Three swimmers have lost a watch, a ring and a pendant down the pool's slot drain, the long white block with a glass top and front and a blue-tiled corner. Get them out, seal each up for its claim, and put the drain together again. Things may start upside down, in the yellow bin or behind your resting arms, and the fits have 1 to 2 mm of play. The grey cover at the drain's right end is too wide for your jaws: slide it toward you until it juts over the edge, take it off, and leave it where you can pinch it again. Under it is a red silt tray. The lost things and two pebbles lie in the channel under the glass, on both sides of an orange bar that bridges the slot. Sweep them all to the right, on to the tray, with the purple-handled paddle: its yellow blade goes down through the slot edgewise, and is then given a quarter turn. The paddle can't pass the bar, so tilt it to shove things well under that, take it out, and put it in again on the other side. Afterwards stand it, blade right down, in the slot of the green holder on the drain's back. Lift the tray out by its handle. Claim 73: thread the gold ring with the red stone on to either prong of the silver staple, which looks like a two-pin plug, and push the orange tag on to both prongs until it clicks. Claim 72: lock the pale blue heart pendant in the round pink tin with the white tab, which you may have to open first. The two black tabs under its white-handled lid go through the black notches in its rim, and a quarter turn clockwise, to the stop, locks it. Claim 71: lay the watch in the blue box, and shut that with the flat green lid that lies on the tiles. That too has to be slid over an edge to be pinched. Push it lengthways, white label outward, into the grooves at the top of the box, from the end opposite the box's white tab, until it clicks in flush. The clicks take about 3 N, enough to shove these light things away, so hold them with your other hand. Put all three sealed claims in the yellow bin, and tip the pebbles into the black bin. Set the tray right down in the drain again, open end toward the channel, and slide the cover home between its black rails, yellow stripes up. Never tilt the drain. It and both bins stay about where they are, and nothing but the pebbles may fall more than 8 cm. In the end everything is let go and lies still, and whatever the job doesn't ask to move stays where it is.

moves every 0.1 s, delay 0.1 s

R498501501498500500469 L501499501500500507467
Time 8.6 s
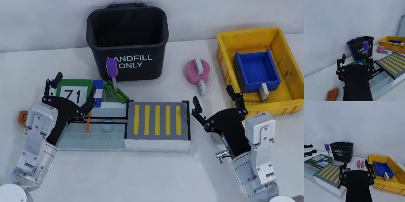C559 R532650344466496594594495534071e577657204 L460646349534493594593521468070e413655211

R497501502496501499469 L503499501499500513467
R495499503495501499479 L504495502500501517477
R493498503495501499494 L504494502500502519494
R493499503494501500500 L504494502500503520500
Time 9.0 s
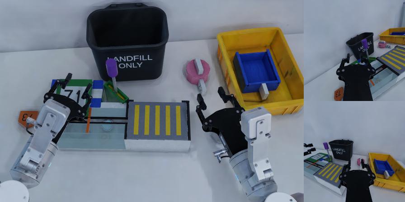C559 R531652345467506594594496533041e576657206 L462646349535503593584544467038e409652213

R492499503494501500500 L505494502500503519500
R492499504494502499500 L505495502500503519500
R491499504494502499500 L505494502501503520500
R491499504494502499500 L504494502501504520500
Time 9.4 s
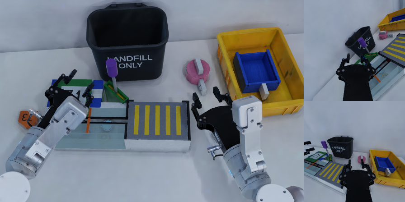C559 R528653346470516594595498530040e574657209 L464645350537513592567565464038e403647218

R491500504494502499500 L504494502500505519500
R490500504494502499500 L504494502500505519500
R490500505493502499500 L504494502501505519500
R490499505494502499500 L504494502501505519500
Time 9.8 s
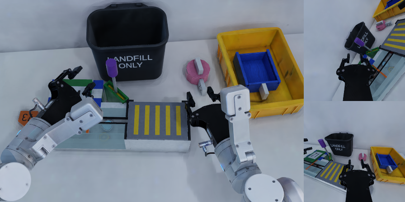C559 R526655348474526593596499528040e570658213 L465644351538522590547579461038e399642223

R490498505494502499500 L503494503501506519500
R490501504494502499500 L504493503501507518500
R489500505494502499500 L504493503501507518500
R489502505493502499500 L503494503501507519500
